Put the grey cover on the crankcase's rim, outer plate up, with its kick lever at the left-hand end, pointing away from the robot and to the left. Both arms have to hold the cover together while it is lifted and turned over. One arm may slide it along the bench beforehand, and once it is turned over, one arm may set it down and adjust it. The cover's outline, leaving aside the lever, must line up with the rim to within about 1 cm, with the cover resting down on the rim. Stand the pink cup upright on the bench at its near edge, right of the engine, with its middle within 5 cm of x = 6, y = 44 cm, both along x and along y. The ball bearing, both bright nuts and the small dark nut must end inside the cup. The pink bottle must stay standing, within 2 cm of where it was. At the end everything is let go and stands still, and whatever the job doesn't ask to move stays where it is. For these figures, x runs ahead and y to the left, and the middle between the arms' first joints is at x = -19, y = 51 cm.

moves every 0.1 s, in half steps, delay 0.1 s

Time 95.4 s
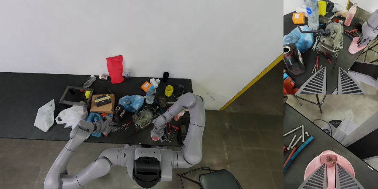C562 R532862332499600500415499447019e583709345 L450803339552581526558488420026e381732240

R553398536504500501510
R568406540502500500518
R572408543502500500514
R541444530502502500507
R511478516
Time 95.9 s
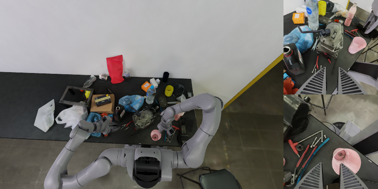C562 R545836339499600500415499447040e597686331 L450803339552581526558488420026e381732240

R503496505
hold
hold
hold
hold
hold
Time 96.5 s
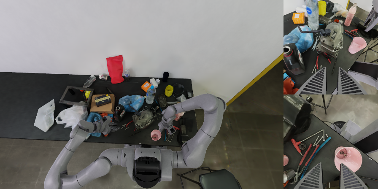C562 R546834340499600501415499447041e598685329 L450803339552581526558488420026e381732240

hold
R502506502500496498500e495504505
R509522506497488495500e487514518
R521542510491478492500e471530536
R530562511486470487500e459548550
R543580510483462483500e447568560
R555592508479456480500e438586562
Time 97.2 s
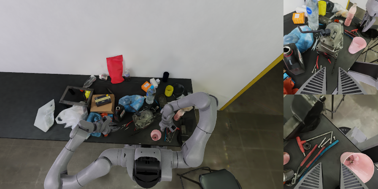C562 R552843344506600495426502433041e591692336 L450803339552581526558488420026e381732240

R562596507478454476500e431602559
R564594507477454472500e424614552
R560588506477456470500e422622539
R549578509481462470500e423624525
R535566508485466471500e427618511
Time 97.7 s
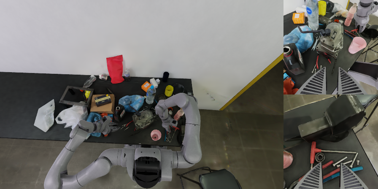C562 R570865351534593486458502409041e575717348 L450803339552581526558488420026e381732240

R521554506488472474500e433608500
R510542502490478478500e443592492
R500530498493484484500e457568490
R493520495495492493500e475540492
R491510494e490518496
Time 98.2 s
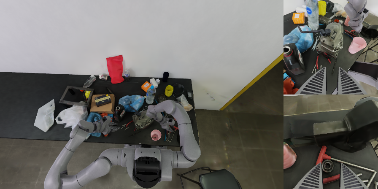C562 R576874355555583488477501403041e561739348 L450803339552581526558488420026e381732240

R493506495
R492504497
R492502497
R492502497
R492502497
R496502497
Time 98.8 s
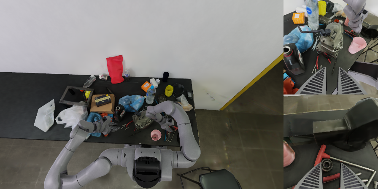C562 R575875355555583488478500402041e560741348 L450803339552581526558488420026e381732240

hold
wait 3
R500502500500500500489
R502502498500500500489
R504504501502500500495
R504504499e489490502
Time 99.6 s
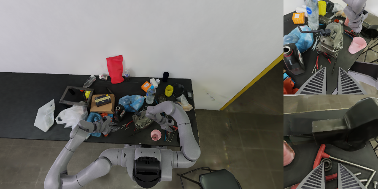C562 R575875354555583488478500402029e560741348 L450803339552581526558488420026e381732240

R504504499e487488502
R503500507
R506502503
R508502501
R508502501
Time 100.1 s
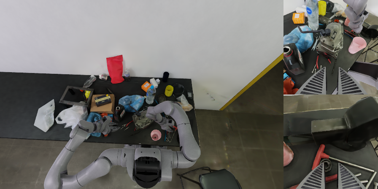C562 R576876354555583488478501402029e559740348 L450803339552581526558488420026e381732240

R508502501
R508502501
R508504501500500498489
R510504502500498498489
R510504504500498500495
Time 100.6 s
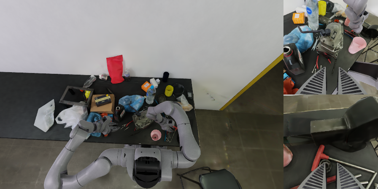C562 R576877353555583488478501402020e559740348 L450803339552581526558488420026e381732240

R510502504
R510502502
R510502504
R510504504
R510504504
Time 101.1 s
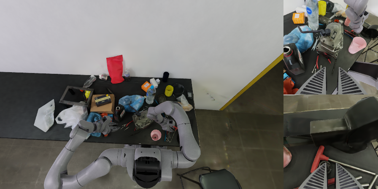C562 R578877353555583488479500402018e560740348 L450803339552581526558488420026e381732240

R510504504
R510504504
R508504503
R508504503
R507506505
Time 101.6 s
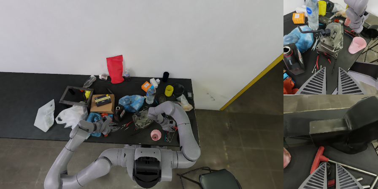C562 R578878353555583488478500402018e560741348 L450803339552581526558488420026e381732240

R507506505
R505506505
R503506505
R503506505
R504506503
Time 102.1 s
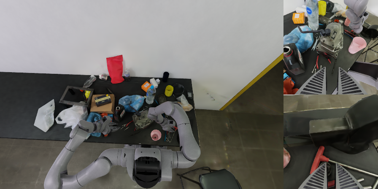C562 R579879353555583488479500402018e560742348 L450803339552581526558488420026e381732240

R506506503
R506506503
R503506505
R503506505
R504506503
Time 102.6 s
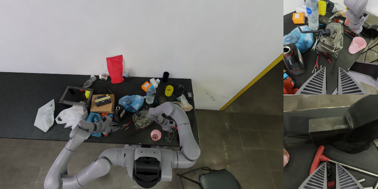C562 R579880353555583488479500402018e560743348 L450803339552581526558488420026e381732240

R504506503
R500500500
hold
hold
hold
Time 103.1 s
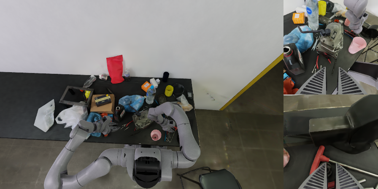C562 R579881353555583489479501402018e560743347 L450803339552581526558488420026e381732240

R500500500500500500482
R500500500500500500482
R498500500500500500490
R498500500500500500491
R500500500500500500491
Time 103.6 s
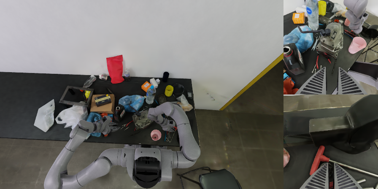C562 R579880353555583489479501402010e560742348 L450803339552581526558488420026e381732240

R479468504
R456436507
R453416502
R461412493
R463412489
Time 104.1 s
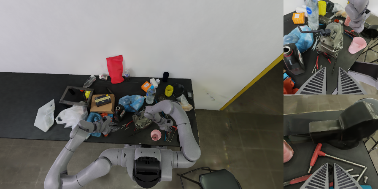C562 R570869351554583487478500402010e556734349 L450803339552581526558488420026e381732240

R463412489
R464412488e468418494
R464414488e465416490
R459414491
R461414489
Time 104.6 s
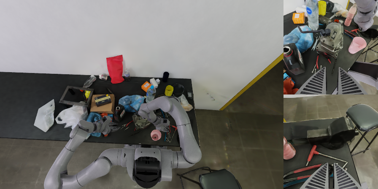C562 R559848344555583487478499402010e550717348 L450803339552581526558488420026e381732240

R482446499
R501480508
R503496505
R501498504
R501498504
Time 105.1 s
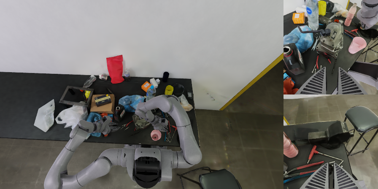C562 R556839343555583488479500402010e547709346 L450803339552581526558488420026e381732240

R503496505
R502498502
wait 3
R502504502499500504491e512498502
R502514502502500513491e537492507
R493528495502498523491e570486508
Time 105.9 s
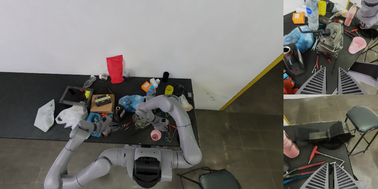C562 R556840344554584489479501402010e550708346 L450803339552581526558488420026e381732240

R479536490504498533491e594484506
R459536481507500544491e614482500
R434524470507502550491e624484489
R415506465509504552491e621490481
R408492468510504548491e608494476
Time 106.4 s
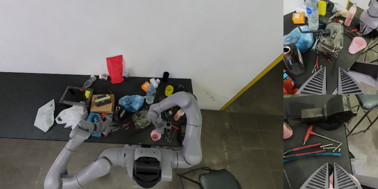C562 R546848340523597495482500402009e573705346 L450803339552581526558488420026e381732240

R417482473507506540491e583500476
R444484482504504525491e552500483
R473492493502502513491e522500492
R490498500
hold
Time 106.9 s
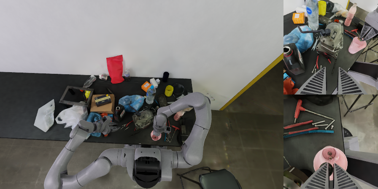C562 R532845335499600500479500402009e589704342 L450803339552581526558488420026e381732240

hold
hold
hold
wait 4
R500534502e488522510
R501614504500502500491e469574527
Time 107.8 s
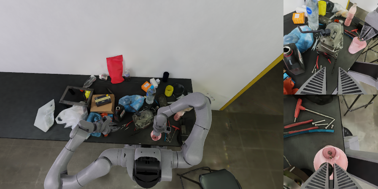C562 R532847336498600500479500402009e588706343 L450803339552581526558488420026e381732240

R503674496e451618534
R499648482498498500491e457606525
R495572481e476556510
R495520491
hold
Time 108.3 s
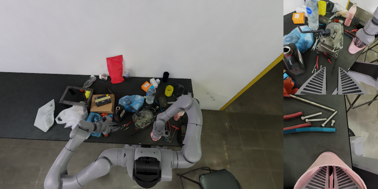C562 R533873335498600500479499402009e582722347 L450803339552581526558488420026e381732240

hold
hold
R500502502502500500514
R500500500500500500508
R500500498500500500506
hold
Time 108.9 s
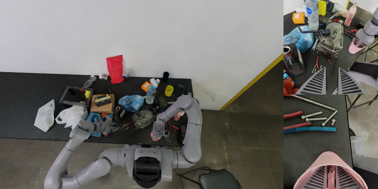C562 R533874335498600500479500402017e581722347 L450803339552581526558488420026e381732240

hold
hold
R500460500
R499418504
R496396513
R496396513
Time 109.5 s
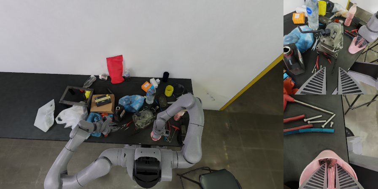C562 R533864334499600500479499402017e583715346 L450803339552581526558488420026e381732240

R509398516
R524400516
R531400518
R535402518
R520440516
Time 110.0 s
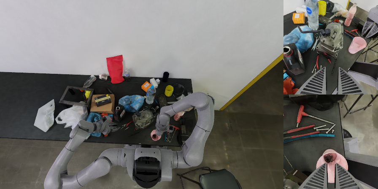C562 R538840336499600499479499402017e590695338 L450803339552581526558488420026e381732240

R504478513
R499494504
R498496502
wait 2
R488478510500514498508
R478460519498530498508
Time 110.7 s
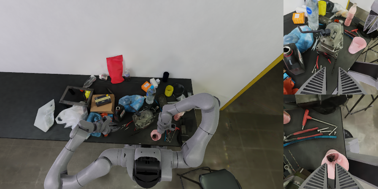C562 R539834337499600500477499403019e593689334 L450803339552581526558488420026e381732240

R476454534502536498513
R476454534503536496510
R474456534503536496514
R473460536503536496510
R476470534502528498512
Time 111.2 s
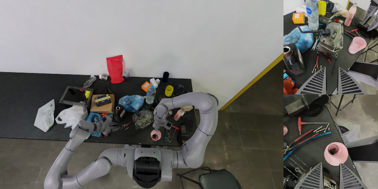C562 R533823341501600498446499416039e587682333 L450803339552581526558488420026e381732240

R480480531502520498508
R484484524502520498500
R486488522502518498500
R483490525502516498506
R481492525502518498506
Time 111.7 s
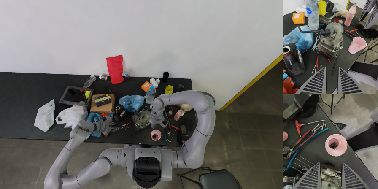C562 R528818346501600498431500427050e582678332 L450803339552581526558488420026e381732240

R481494527500520498500
R483496527500518498500
R488498524500518498506
R486502520500518498506
R484502524500518498500
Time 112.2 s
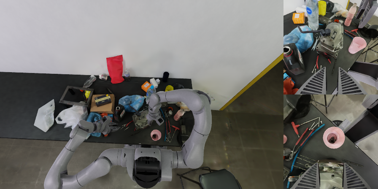C562 R523816351502600498420500439057e576677333 L450803339552581526558488420026e381732240

R483502525500520498500
R491504519500512498500
R491504519500512498505
R486502520500518498505
R483502525501518496500
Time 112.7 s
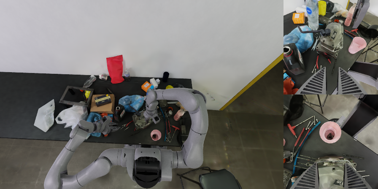C562 R518816355502600497413500451061e572678335 L450803339552581526558488420026e381732240

R483502525501518496500
R493504517500512498500
R493504517500512498506
R486502522500518498506
R483504525500518498500
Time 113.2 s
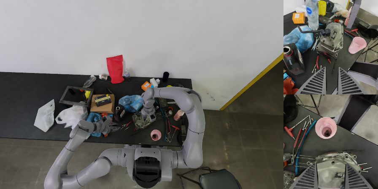C562 R514816359503600496407501463066e567680336 L450803339552581526558488420026e381732240

R483504525500518498500
R491504517500512498500
R491504519500512498506
R486502522500518498506
R483502525500520498500
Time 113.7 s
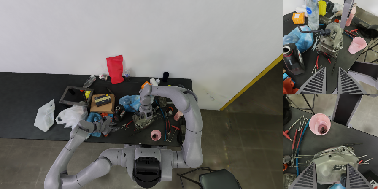C562 R509816363503600495403502476071e563682338 L450803339552581526558488420026e381732240

R485504526500518498500
R493504517500512498500
R491506517500514498505
R486506520500518498505
R484506524500520498500
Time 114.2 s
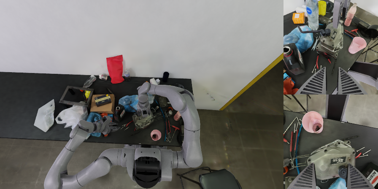C562 R505816366503600495401502488075e560685339 L450803339552581526558488420026e381732240

R484506522500520498500
R484512522501518496500e497532516
R487516518501516496500e499536518
R482516511498516500500
R484512511500514500500
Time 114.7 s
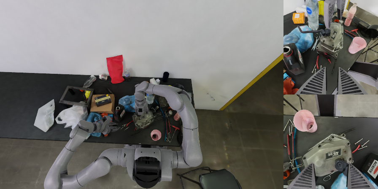C562 R500818371504600494400505505077e558691342 L450803339552581526558488420026e381732240

R484512509500512500500
R486510508500510500500
R491506506500506500500
R491508505500506498500e504524511
R489510504498508498500e504528511
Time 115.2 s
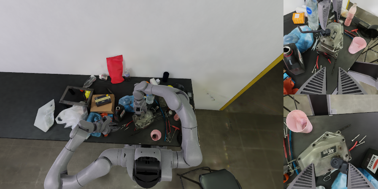C562 R496819373504600494401504513077e556694343 L450803339552581526558488420026e381732240

R495512505498508500500
R493510505500506500500
R493508503500506500500
R493508503500506500500
R495508503500506500500
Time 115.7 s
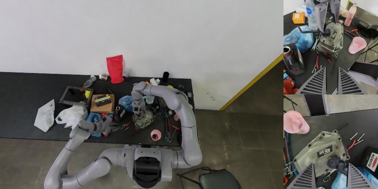C562 R494821374504600494402505518077e556699345 L450803339552581526558488420026e381732240

R495508503500506500500e501518506
R495506503498506498500e501520506
R499506504
R496506501500504500500
R494506499
